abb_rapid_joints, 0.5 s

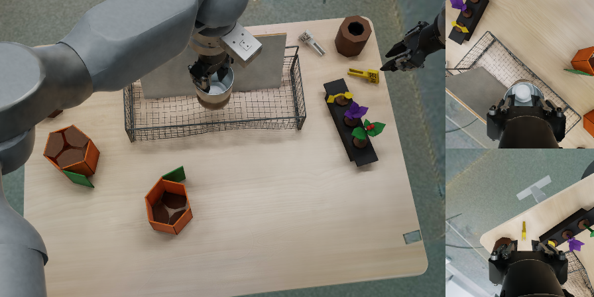R joints 25 52 -117 57 -104 6 38, 592 -348 96, 19 31 -93, -86 51 0, 31. L joints -12 -78 75 -59 0 1 72, 556 15 140, 0 0 -100, -64 77 0, 37. Camera 100 46 1077, 33 -4 -94, -11 -99 0
T_ROB_R: MoveAbsJ [24.7,52.4,-116.5,56.8,-103.8,5.9,38.3], vmax, fine, tool0;
T_ROB_R: g_MoveTo 30.8;
T_ROB_L: MoveAbsJ [-12.3,-78.4,75.0,-58.9,-0.1,1.4,71.5], vmax, fine, tool0;
T_ROB_L: g_MoveTo 37.4;

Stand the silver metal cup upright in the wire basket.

T_ROB_R: g_MoveTo 29.6;
T_ROB_L: MoveAbsJ [-8.1,-80.3,76.6,-54.7,1.7,0.4,67.1], vmax, fine, tool0;
T_ROB_L: g_MoveTo 55.7;
